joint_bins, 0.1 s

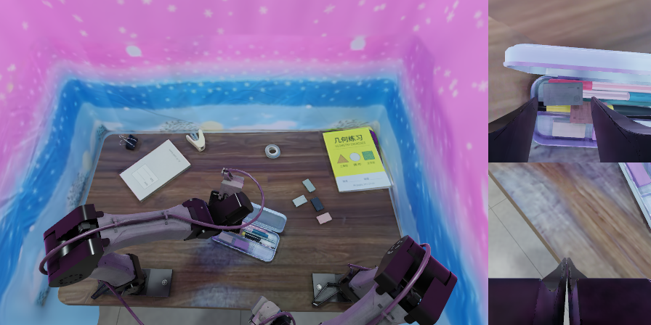R joints 133 86 38 -29 63 72, -64 -41 57, 58 68 -45, 77 -63 5, 0. L joints -63 87 50 -26 -25 -42, 188 45 53, 56 -17 -81, -27 -96 2, 54. Camera -90 -18 891, 49 2 -87, 3 -100 -1

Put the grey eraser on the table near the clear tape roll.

128 128 128 128 128 128 0 128 131 128 129 128 128 161
